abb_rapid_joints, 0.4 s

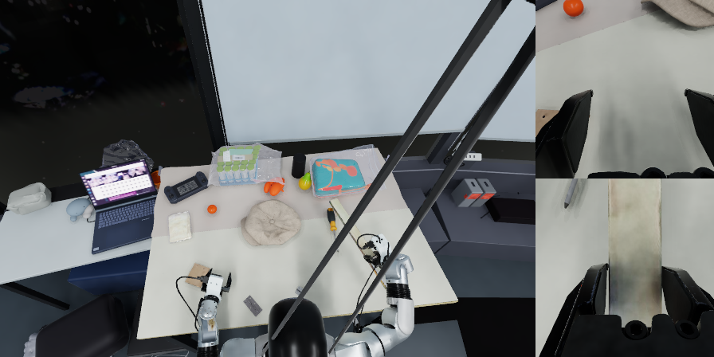R joints -35 -65 3 20 15 57 65, 331 -324 87, 50 20 -84, 36 -93 -1, 37. L joints 13 28 19 -29 -14 28 -18, 279 249 60, 93 -9 -34, -16 -97 -18, 65. Camera -58 54 1034, 63 1 -77, 0 -100 -2
T_ROB_R: MoveAbsJ [-34.9,-65.0,2.7,20.0,14.7,56.9,64.6], vmax, fine, tool0;
T_ROB_R: g_MoveTo 37.1;
T_ROB_L: MoveAbsJ [12.7,27.7,19.3,-29.2,-14.0,28.2,-18.0], vmax, fine, tool0;
T_ROB_L: g_MoveTo 64.7;

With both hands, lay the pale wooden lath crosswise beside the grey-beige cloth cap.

T_ROB_R: MoveAbsJ [-36.2,-64.9,6.9,11.3,15.4,56.4,68.5], vmax, fine, tool0;
T_ROB_R: g_MoveTo 22.2;
T_ROB_L: MoveAbsJ [5.8,39.6,22.1,-28.1,-21.5,38.9,-29.0], vmax, fine, tool0;
T_ROB_L: g_MoveTo 64.0;
